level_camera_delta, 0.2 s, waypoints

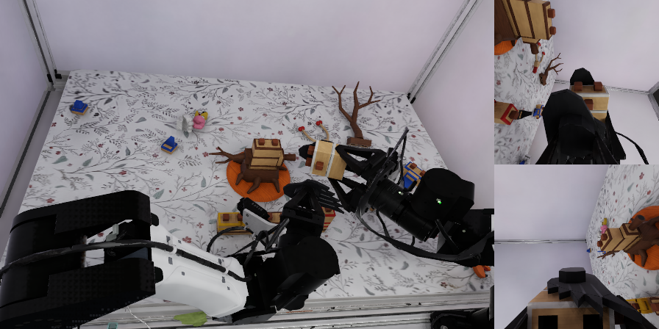R 250 480 416, -66 16 74, 13 99 -9, 74. L 184 493 340, 30 6 95, -11 -99 10, 29. Camera 699, 12 77 63, 99 -15 0

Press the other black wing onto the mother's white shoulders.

R502502491500503499487 L512486511502502496488
